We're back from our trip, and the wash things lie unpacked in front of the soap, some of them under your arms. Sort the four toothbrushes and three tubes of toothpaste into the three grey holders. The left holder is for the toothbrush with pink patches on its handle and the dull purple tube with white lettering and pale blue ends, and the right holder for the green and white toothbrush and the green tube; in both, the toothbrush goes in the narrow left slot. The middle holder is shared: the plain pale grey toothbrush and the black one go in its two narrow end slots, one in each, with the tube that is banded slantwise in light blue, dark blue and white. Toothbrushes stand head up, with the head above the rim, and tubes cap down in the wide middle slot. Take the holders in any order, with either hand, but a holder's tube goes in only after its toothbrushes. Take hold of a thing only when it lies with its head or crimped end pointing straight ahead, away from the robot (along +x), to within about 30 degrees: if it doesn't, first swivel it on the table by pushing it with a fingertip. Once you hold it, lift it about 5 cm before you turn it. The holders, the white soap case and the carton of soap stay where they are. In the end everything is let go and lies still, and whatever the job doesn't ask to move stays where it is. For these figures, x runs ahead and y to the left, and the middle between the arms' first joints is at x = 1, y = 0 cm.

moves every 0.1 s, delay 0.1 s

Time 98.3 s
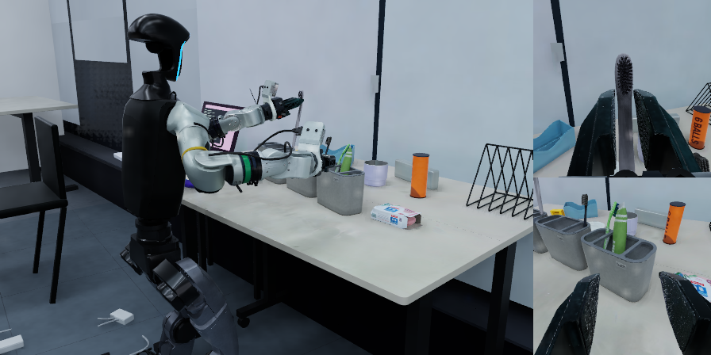C515 R534568541545515588589501454044e471560485 L527544634588475539540500409012e443568615

L505526502500501501490
L503529499499501502490
L504530497
L503533497499501502490
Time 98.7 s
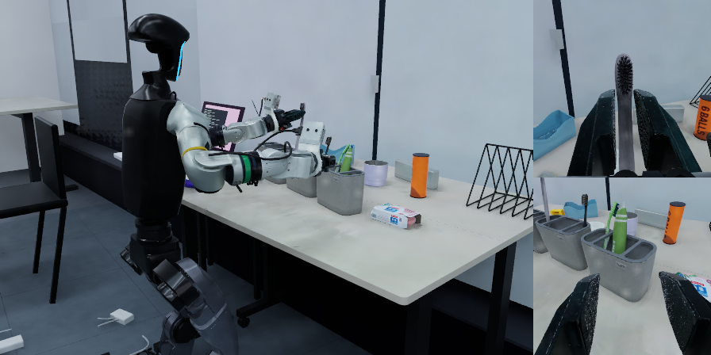C515 R534568541545515588589501454044e471560485 L529556635589478540541499409012e443571613

L502536497499501502490
L501522497
L502516496500501501490
L502515496
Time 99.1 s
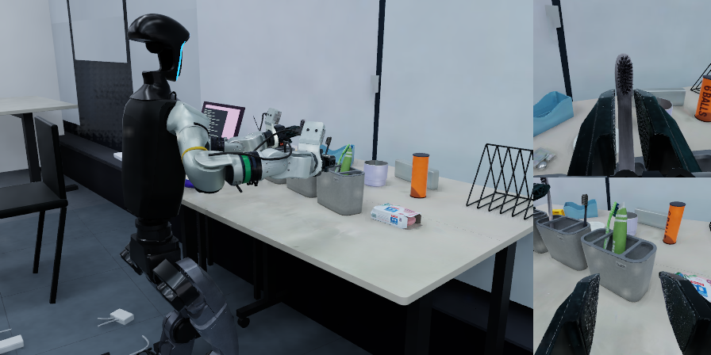C515 R534568541545515588589501454044e471560485 L528566636589481541541499409012e443574610

L502512495
L502504496
L502498496500501500529
L502497495500502500529
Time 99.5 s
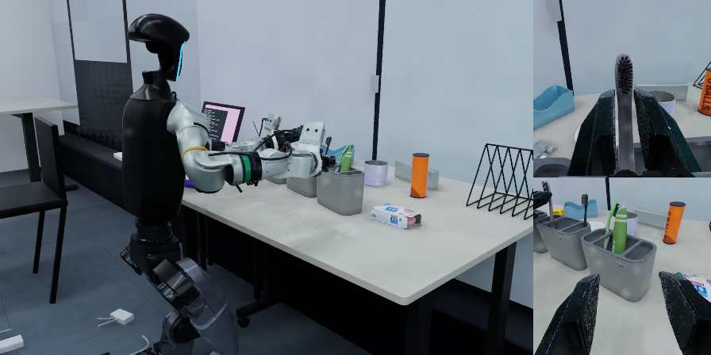C515 R534568541545515588589501454044e471560485 L528570636589482541542499409015e444574609

L503496494500502500521
L502497496500501499505
L502498497
L501497498
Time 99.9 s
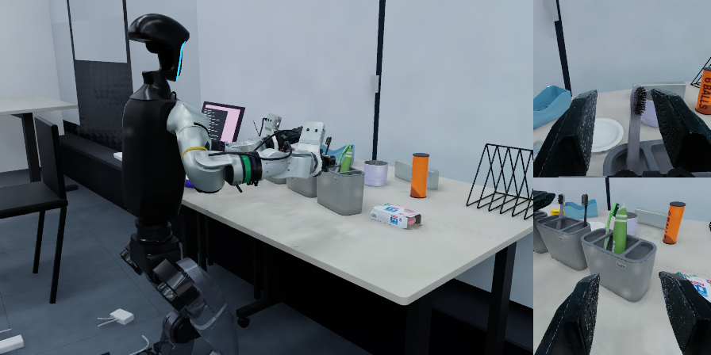C515 R534568541545515588589501454044e471560485 L528570635590482540541499409040e443574609

L501498498
L491496495
L484494492
L482494488
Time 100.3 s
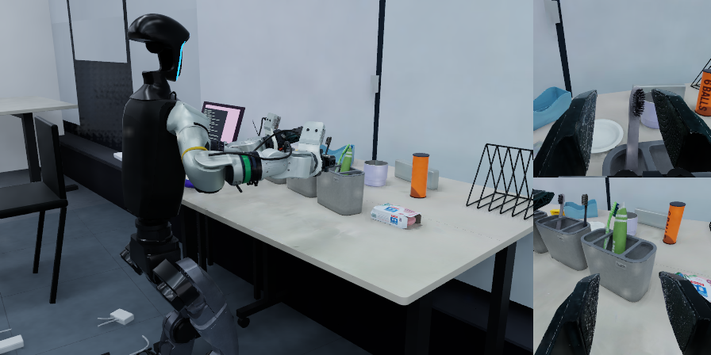C515 R534568541545515588589501454044e471560485 L526569634590481540541499409040e442575609

L490495491
L491496494
L490498497
L489499498e489507498
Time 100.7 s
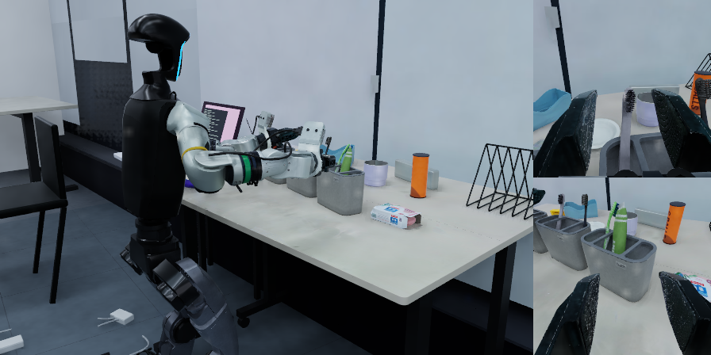C515 R534568541545515588589501454044e471560485 L522567631590481539540500408040e436578611

L491499497e491507497
L491498499
L491496499
L491498500
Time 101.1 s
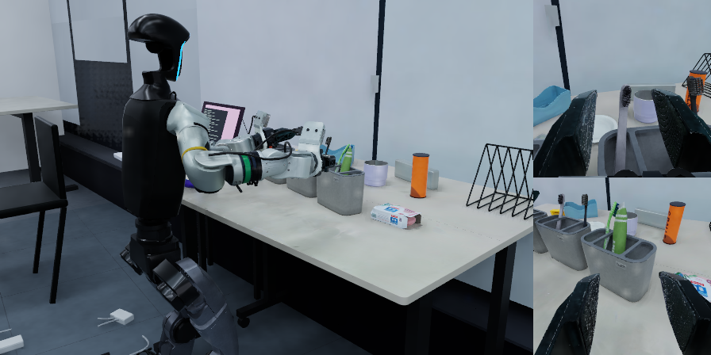C515 R534568541545515588589501454044e471560485 L519567629590481539539498408040e433579611

L493499500
L495500501
L497501502
L498502503
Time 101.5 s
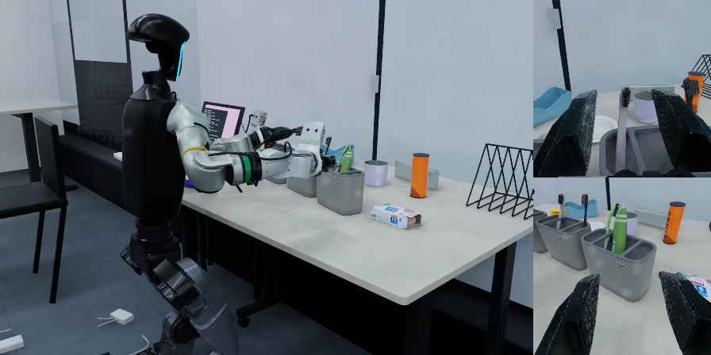C515 R534568541545515588589501454044e471560485 L518566628590481539539498408040e432580611

L498503503
L498503503
L498503503
L499501503
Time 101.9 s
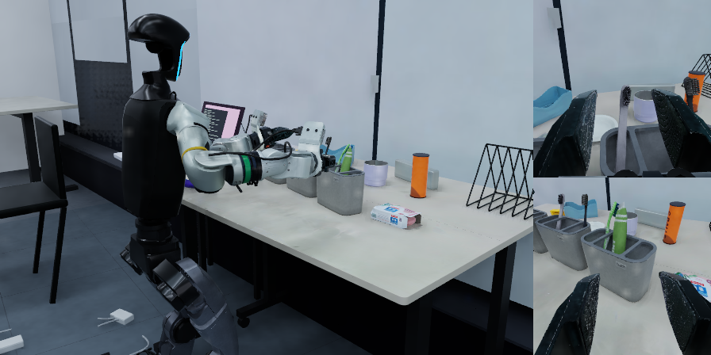C515 R534568541545515588589501454044e471560485 L518566628590481539539498408040e432580611

L499500502
hold
hold
hold
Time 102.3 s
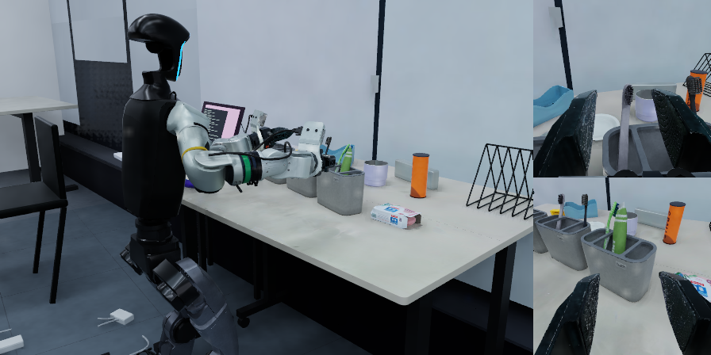C515 R534568541545515588589501454044e471560485 L518566629590481540540499408040e430580612

hold
L492500497501503506500
L485501494501506512500
L478501489500510517500
L477501485499512518500
L475501484500512520500
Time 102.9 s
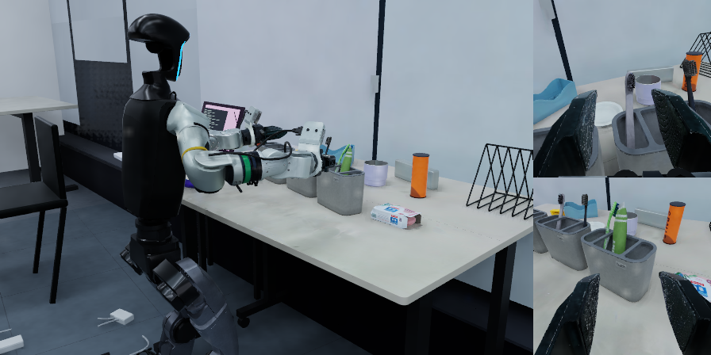C515 R534568541545515588589501454044e471560485 L510566628595496532532509406040e423576618

L474502484500512520500
L473503485500512521500
L472503486499512520500
L472503486499512521506
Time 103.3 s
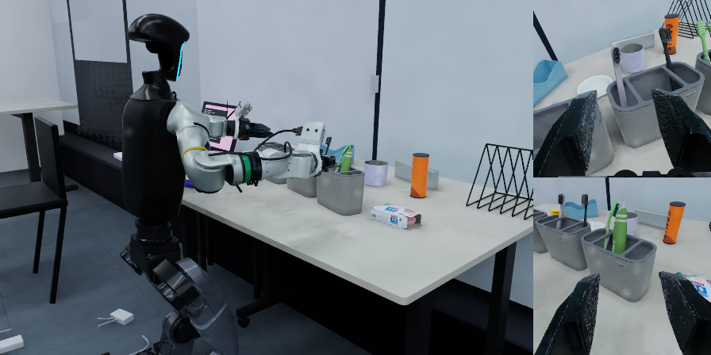C515 R534568541545515588589501454044e471560485 L500567624596520519515517403040e416568625

L472502486500512520506
L472502487500511521500
L471504488500511521500
L470505488499511521500
